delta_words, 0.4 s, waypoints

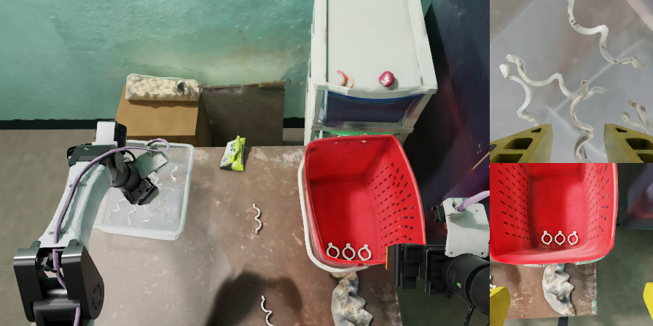R 297 552 127, 1 87 49, 100 -1 -1, 94. L -237 831 359, 22 96 18, 69 -2 -72, 35. Camera 864, 1 89 46, 100 -1 0

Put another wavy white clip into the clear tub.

R right 0 L right 30 up 110 near 30 tipaway 4 ccw 5 open 1
